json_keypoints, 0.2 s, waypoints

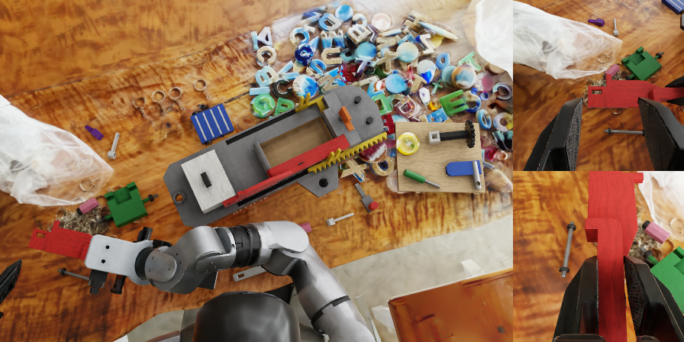R 143 249 93, 14 81 -57, 98 -18 0, 17. L 124 354 205, 72 -13 -68, -20 -98 -2, 39. Camera 117 -2 846, 23 1 -97, 4 -100 0
{"right": {"points": [125.7, 151.8, 161.9, 124.9, 251.8, 93.1, 161.1, 245.3, 92.9]}, "left": {"points": [37.6, 369.4, 286.6, 118.3, 324.8, 204.4, 130.0, 382.2, 205.6]}}

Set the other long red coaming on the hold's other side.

{"right": {"points": [135.2, 143.1, 186.9, 144.7, 244.0, 122.0, 164.3, 240.2, 122.1]}, "left": {"points": [37.8, 369.1, 286.9, 118.8, 325.2, 204.6, 130.2, 382.2, 206.0]}}
